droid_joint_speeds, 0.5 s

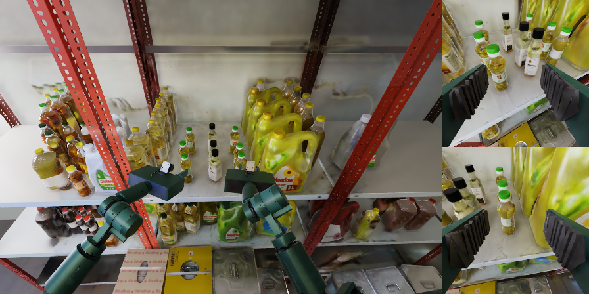R joints -76 114 76 -93 -59 58 40, 608 -118 203, 90 -13 -42, -14 -99 0, 56. L joints 62 98 -68 -88 12 53 -17, 608 144 195, 82 -40 -42, -44 -90 1, 55. Torso joints 273. Base. Camera 55 1 757, 78 -2 -63, -2 -100 1

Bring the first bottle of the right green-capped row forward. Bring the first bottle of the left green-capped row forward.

[0.00, 0.00, 0.00, 0.00, 0.00, 0.00, 0.00, 0.32, 0.00, 0.00, 0.00, 0.00, 0.00, 0.00, 0.00, 0.32, 0.000, 0.049, 0.005, 0.003]
